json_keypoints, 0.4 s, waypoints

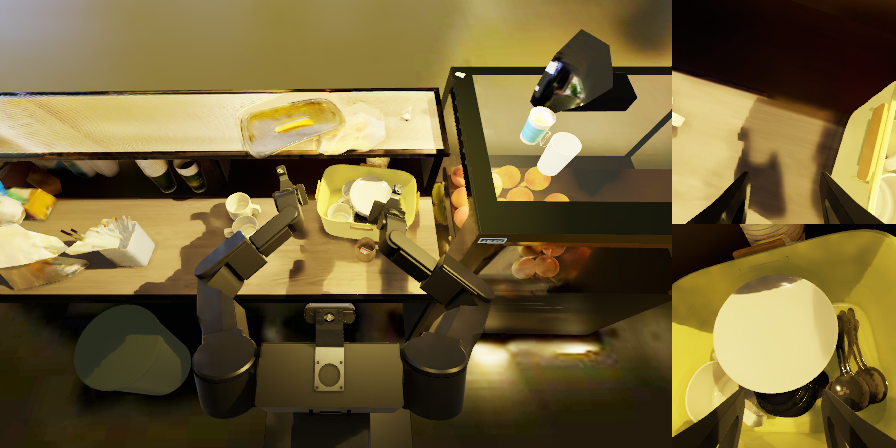R 561 -148 192, 76 10 -64, -13 -94 -30, 48. L 612 147 186, 63 6 -77, 25 -96 13, 44. Camera -122 -27 1280, 50 2 -87, 1 -100 -2
{"right": {"points": [469.5, -159.6, 268.1, 565.8, -115.8, 201.9, 556.8, -180.0, 181.3]}, "left": {"points": [535.7, 140.3, 278.8, 619.9, 117.0, 190.6, 603.7, 177.9, 182.0]}}

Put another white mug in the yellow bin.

{"right": {"points": [386.7, -140.6, 247.8, 465.3, -84.7, 171.2, 479.3, -138.6, 166.6]}, "left": {"points": [543.4, 251.9, 267.7, 624.1, 242.8, 173.9, 600.8, 301.5, 169.5]}}
